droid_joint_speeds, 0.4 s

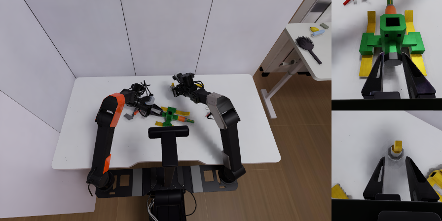R joints 27 124 -86 -3 2 -2, 494 -74 66, 68 39 -62, 49 -87 -1, 33. L joints -24 132 -91 31 -67 76, 331 18 44, -28 -88 -38, -95 31 -1, 29. Camera -144 24 921, 49 -3 -87, -5 -100 1

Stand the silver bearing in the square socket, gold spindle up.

[-0.01, 0.24, -0.18, -0.11, -0.01, 0.01, 0.65, 0.00, 0.00, 0.00, 0.00, 0.00, 0.00, 0.75]
